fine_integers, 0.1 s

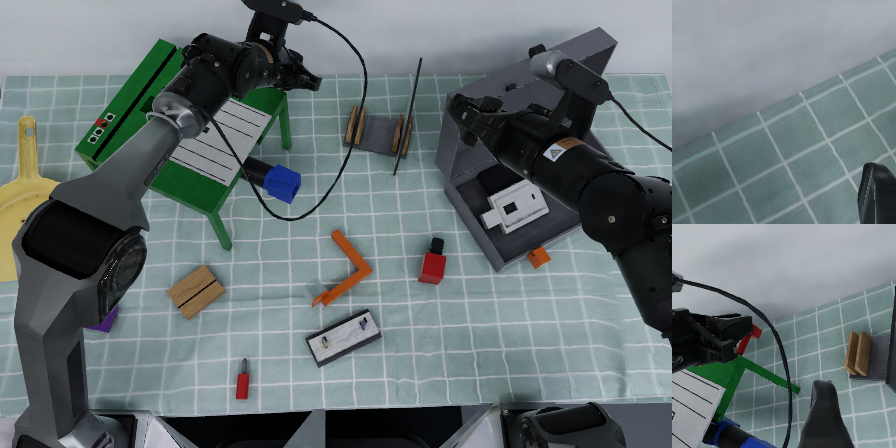R 350 -182 319, 77 38 -52, 3 -83 -55, 52. L 531 44 174, 59 -30 -75, -44 -90 1, 15. Camera 0 2 847, 37 -3 -93, -1 -100 3
35045,-18185,31904,-23321,2909,-11066,5166,53088,4437,17362,27183,-6209,10289,1496

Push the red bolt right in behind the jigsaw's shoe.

35042,-18185,31906,-23313,2908,-11075,5150,51096,5428,16907,27354,-6331,9886,0
